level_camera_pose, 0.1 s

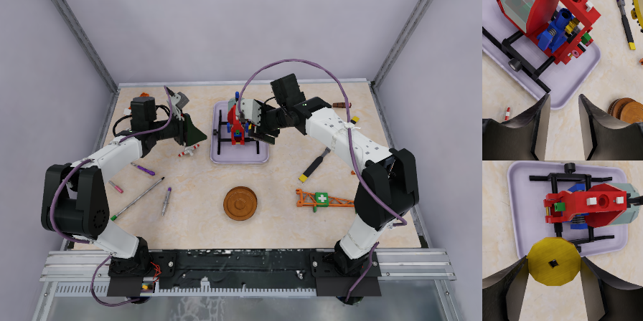R 34 678 494, -67 68 30, 9 -33 94, 58. L -151 705 500, 80 38 46, 59 -37 -72, 32. Camera 855, -2 87 49, 100 2 0
R509670374433568530509467594058 L462676375580538546559463428032

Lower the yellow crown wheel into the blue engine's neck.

R499663378423546544523456587016 L464671376578525557561449439032
